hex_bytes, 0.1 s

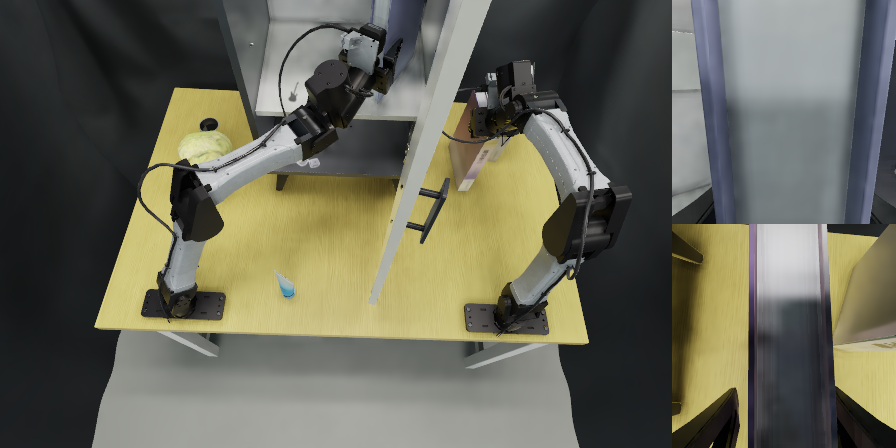R 372 785 650, -2 85 52, 100 -1 5, 55. L 100 535 653, 51 -21 83, 85 -2 -53, 50. Camera 997, 1 90 43, 100 -1 0

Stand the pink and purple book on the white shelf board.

80080080080080080072282F7F27F07FE8157EF7AD
